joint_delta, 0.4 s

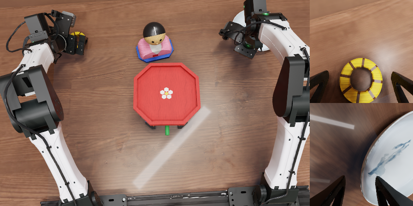R joints -1 132 101 -45 9 -58, 505 -288 28, 29 -19 -94, 77 -53 35, 45. L joints 14 137 99 -12 23 28, 588 330 32, 67 -26 -69, -37 -93 -1, 92. Camera 30 52 850, 33 0 -94, -6 -100 -2

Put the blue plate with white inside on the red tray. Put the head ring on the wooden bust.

R498500499503502493501 L498516507498494498501
